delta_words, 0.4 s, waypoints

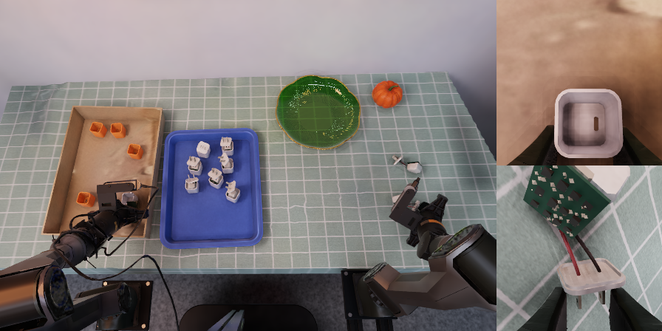R 455 874 211, 34 76 55, 37 -65 67, 22. L -317 876 224, 4 86 52, 100 -6 2, 31. Camera 900, 0 93 36, 100 0 0

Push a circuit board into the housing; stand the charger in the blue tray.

R away 2 tipnear 9 ccw 1 tipleft 6 close 1 L up 1 tipaway 0 close 31
